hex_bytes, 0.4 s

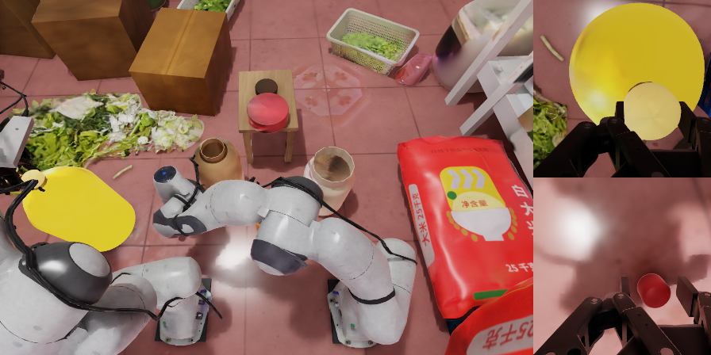R -339 1081 357, -5 99 -11, -50 -12 -86, 50. L -669 692 358, 1 100 -1, 8 -1 -100, 53. Camera 1107, -2 89 46, 100 2 0

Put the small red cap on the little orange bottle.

7FC8047FA8078107F3E747FB80A8837F58087FADB8
